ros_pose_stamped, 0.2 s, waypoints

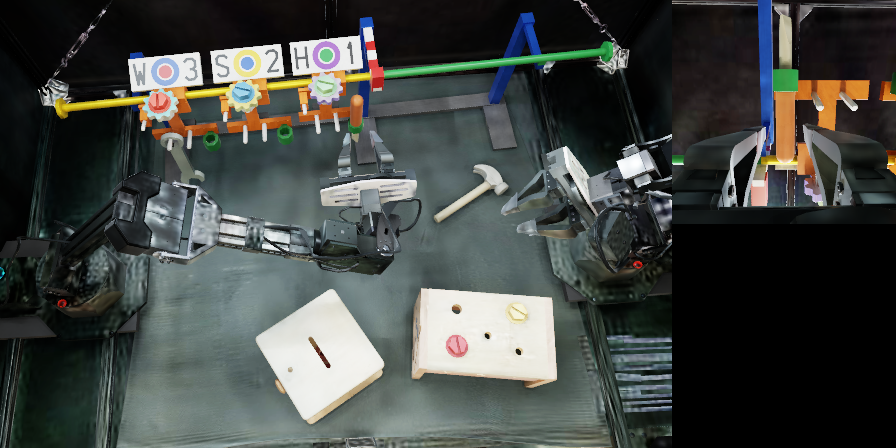R -20 -241 260, -8 77 -63, -43 -59 -68, 37. L 164 -34 197, 98 5 -17, -5 100 0, 31. Camera -309 23 1003, 37 -1 -93, -6 -100 -2
right_pose: {position: {x: -0.0202, y: -0.2412, z: 0.2599}, orientation: {x: -0.883, y: 0.184, z: 0.133, w: 0.411}}
right_gripper: {position: 0.0372}
left_pose: {position: {x: 0.1641, y: -0.0336, z: 0.1967}, orientation: {x: -0.020, y: 0.766, z: 0.015, w: 0.642}}
left_gripper: {position: 0.0315}

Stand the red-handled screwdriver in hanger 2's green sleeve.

right_pose: {position: {x: -0.0207, y: -0.2414, z: 0.2591}, orientation: {x: -0.883, y: 0.184, z: 0.134, w: 0.410}}
right_gripper: {position: 0.0374}
left_pose: {position: {x: 0.1713, y: -0.0341, z: 0.2005}, orientation: {x: -0.023, y: 0.760, z: 0.017, w: 0.649}}
left_gripper: {position: 0.0328}
